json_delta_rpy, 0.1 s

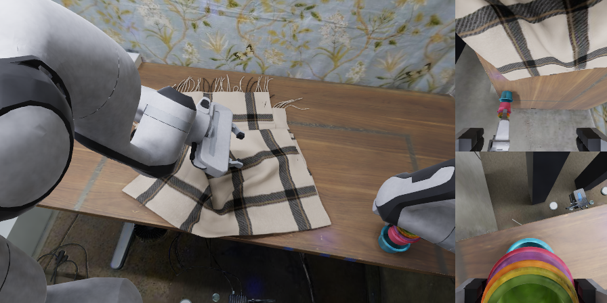R 350 -398 112, 1 0 -100, 25 97 0, 70. L 450 44 216, 7 -85 -53, 100 9 0, 78. Camera -6 -2 807, 60 10 -80, 17 -99 0

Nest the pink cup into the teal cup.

{"right": {"position": {"x": 0.4, "y": -0.2, "z": -1.8}, "grip": 0.84}}
